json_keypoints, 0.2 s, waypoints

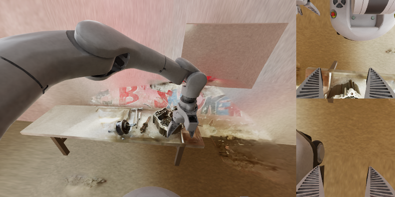R 150 -410 -121, 14 0 -99, -1 -100 0, 119. L 432 -149 229, 1 0 -100, -1 100 0, 119. Base. Camera 43 23 720, 84 0 -54, 0 -100 0
{"right": {"points": [132.7, -410.4, -1.7, 149.9, -340.8, -120.4, 149.1, -479.9, -120.6]}, "left": {"points": [430.7, -149.6, 348.8, 431.7, -79.9, 229.0, 432.7, -218.6, 228.7]}, "base": [0.0, 0.0, 0.000]}

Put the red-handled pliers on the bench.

{"right": {"points": [132.6, -410.4, -1.7, 149.9, -340.9, -120.5, 149.1, -479.9, -120.6]}, "left": {"points": [430.7, -149.6, 348.8, 431.7, -79.3, 229.0, 432.7, -219.3, 228.7]}, "base": [9.8, -2.2, -0.002]}
